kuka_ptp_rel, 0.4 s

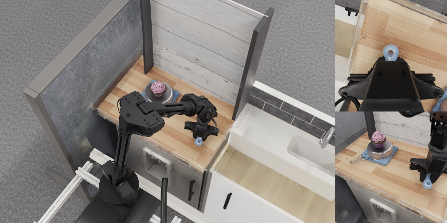R joints -19 14 28 2 52 139, 273 -91 32, -5 3 -100, -34 94 4, 18. Camera -249 -329 1107, 43 29 -86, 55 -84 -1

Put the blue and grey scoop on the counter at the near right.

PTP_REL {A1 -1.60, A2 -1.64, A3 6.85, A4 0.07, A5 -5.20, A6 -2.01}
GRIP(4.4)
